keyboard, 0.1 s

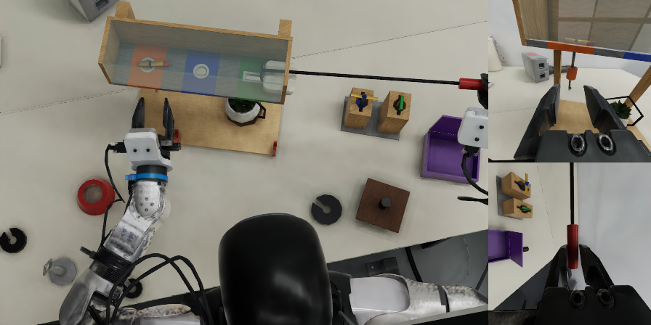R 348 816 343, -25 52 82, -3 -85 53, 16. L -146 936 360, 0 1 100, 100 -6 0, 33. Camera 1085, 0 96 27, 100 0 0

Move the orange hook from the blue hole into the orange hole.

R> x16
